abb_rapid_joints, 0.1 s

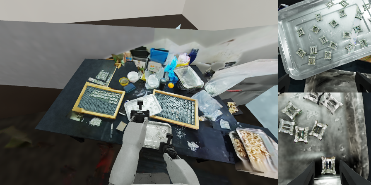R joints 23 -9 19 94 -39 -29 -37, 345 -137 16, 46 -6 -89, -26 -96 -7, 34. L joints -3 -4 -17 -89 14 50 -23, 547 45 137, 56 -3 -83, -4 -100 0, 89. Torso joints -100. Base. Camera 160 62 943, 59 -1 -81, -1 -100 1
T_ROB_R: MoveAbsJ [23.0,-9.1,19.2,93.8,-39.3,-29.4,-36.9], vmax, fine, tool0;
T_ROB_R: g_MoveTo 34.5;
T_ROB_L: MoveAbsJ [-3.2,-3.7,-16.8,-88.6,14.2,50.0,-22.9], vmax, fine, tool0;
T_ROB_L: g_MoveTo 89.1;
Set_torso [-100.0];
Set_base [0.0,0.0,0.0];

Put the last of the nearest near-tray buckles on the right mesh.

T_ROB_R: MoveAbsJ [22.8,-9.3,19.2,93.4,-39.3,-29.2,-36.5], vmax, fine, tool0;
T_ROB_R: g_MoveTo 35.1;
Set_base [-0.2,-0.2,0.0];
